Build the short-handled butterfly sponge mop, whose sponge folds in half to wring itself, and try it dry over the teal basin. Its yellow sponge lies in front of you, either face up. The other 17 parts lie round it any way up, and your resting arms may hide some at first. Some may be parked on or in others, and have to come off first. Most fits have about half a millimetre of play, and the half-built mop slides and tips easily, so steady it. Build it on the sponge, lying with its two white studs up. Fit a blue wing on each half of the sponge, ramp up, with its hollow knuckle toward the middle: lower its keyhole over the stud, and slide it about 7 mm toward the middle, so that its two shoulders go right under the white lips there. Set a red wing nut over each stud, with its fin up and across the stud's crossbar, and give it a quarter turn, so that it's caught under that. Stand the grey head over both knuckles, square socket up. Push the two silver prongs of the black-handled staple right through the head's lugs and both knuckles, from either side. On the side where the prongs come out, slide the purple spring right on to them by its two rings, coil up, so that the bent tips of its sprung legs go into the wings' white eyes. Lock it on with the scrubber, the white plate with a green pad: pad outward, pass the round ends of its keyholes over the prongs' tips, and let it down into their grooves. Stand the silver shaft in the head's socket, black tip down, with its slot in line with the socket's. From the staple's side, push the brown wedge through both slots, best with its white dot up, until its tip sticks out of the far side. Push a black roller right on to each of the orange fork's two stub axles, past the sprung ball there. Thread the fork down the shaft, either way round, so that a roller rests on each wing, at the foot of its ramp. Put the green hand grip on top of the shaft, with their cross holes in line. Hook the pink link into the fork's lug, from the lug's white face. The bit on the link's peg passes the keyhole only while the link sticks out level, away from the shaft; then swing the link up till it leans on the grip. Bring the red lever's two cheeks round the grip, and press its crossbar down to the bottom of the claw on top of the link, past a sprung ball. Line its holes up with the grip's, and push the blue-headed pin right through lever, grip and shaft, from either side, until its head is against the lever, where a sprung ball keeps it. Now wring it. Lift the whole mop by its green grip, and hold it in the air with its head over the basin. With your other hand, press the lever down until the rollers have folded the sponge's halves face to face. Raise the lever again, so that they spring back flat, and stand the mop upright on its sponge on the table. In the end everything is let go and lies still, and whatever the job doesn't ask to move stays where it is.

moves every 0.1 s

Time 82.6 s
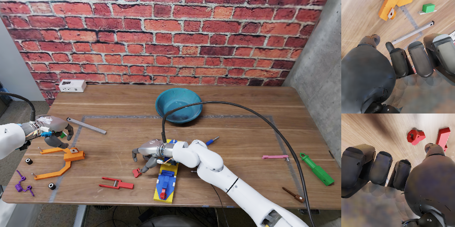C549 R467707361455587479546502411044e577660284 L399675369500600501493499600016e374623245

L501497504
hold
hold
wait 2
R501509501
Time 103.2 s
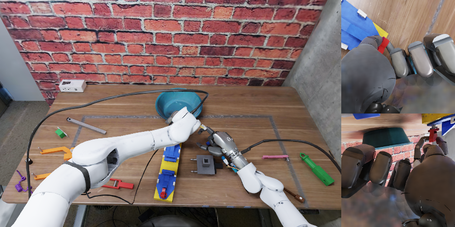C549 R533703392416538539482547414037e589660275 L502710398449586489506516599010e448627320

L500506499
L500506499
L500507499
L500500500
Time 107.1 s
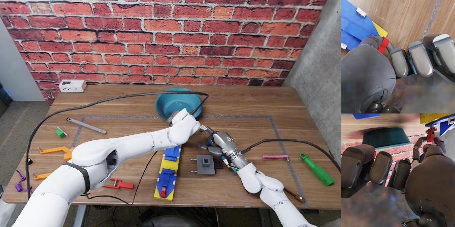C549 R533703392416538539482547414037e589660275 L502710399450586492507513599010e448628319

hold
hold
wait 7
L500498501
L500497501
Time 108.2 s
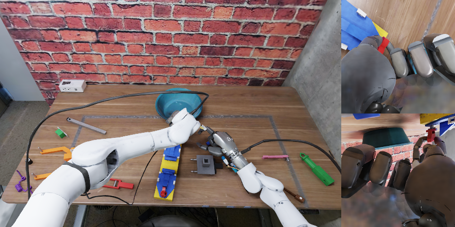C549 R533703392416538539482547414037e589660275 L502710399450586492507513599010e448628319

L500496500
L501496500
L501497500
L500498501
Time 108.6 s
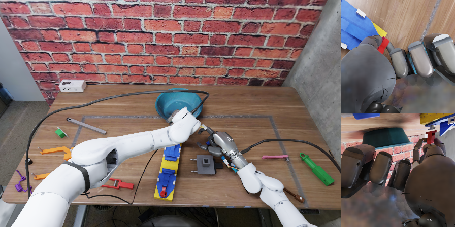C549 R533703392416538539482547414037e589660275 L502709399450586492507514599010e448627320

hold
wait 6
L500500499501500500492
L500500498502500500492
L500501497
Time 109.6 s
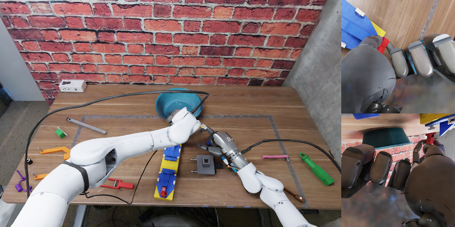C549 R533703392416538539482547414038e589660275 L503707399450586493507512599010e447627320

L499503495501501500492
L499505496
L499506497
L499505498
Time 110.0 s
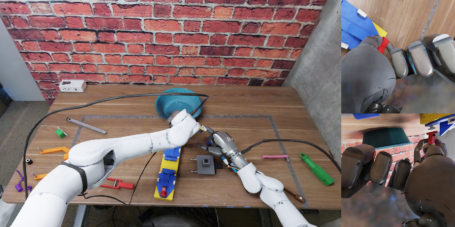C549 R533703392416538539482547414038e589660275 L503708398450587494508511599010e446628319

L499504499
L499504499
L499505499
L499505499
L499505499
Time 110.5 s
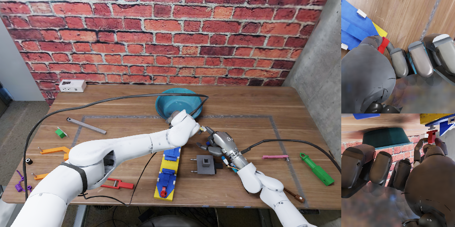C549 R533703392416538539482547414038e589660275 L502709398450587494508511599010e446628319

L500505499
L500505498
L500505498
L500506499
